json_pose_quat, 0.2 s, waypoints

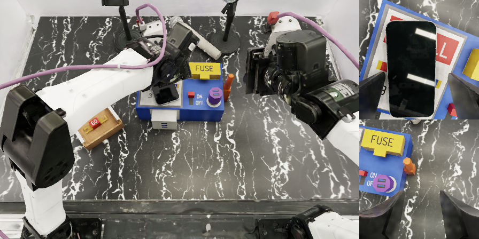R 347 -187 220, 81 12 -58, 14 -99 -1, 50. L 414 48 119, 64 15 -75, 31 -95 8, 88. Camera -2 1 717, 42 0 -91, 0 -100 0
{"right": {"position": [0.347, -0.187, 0.220], "rotation": [0.036, -0.886, -0.063, -0.457], "gripper": 0.050}, "left": {"position": [0.414, 0.048, 0.119], "rotation": [0.019, -0.922, -0.161, -0.351], "gripper": 0.088}}

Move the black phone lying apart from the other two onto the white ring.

{"right": {"rotation": [0.035, -0.886, -0.062, -0.457]}, "left": {"position": [0.415, 0.052, 0.105], "rotation": [0.027, -0.926, -0.153, -0.344]}}
